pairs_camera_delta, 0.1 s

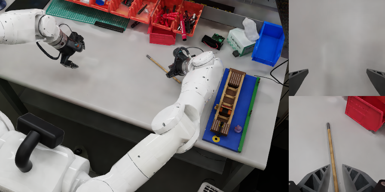R 125 -128 1350, -35 -12 93, 80 -56 22, 16. L -289 -174 1374, 31 30 90, -30 93 -21, 81. Camera 1181, 0 -51 -86

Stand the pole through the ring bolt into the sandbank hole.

R: position x=-1 y=+7 z=+16 rotation rx=+1.5 ry=-1.5 rz=-2.5 grip=-1 | L: position x=+0 y=+0 z=+0 rotation rx=-0.1 ry=+0.0 rz=-0.1 grip=-1
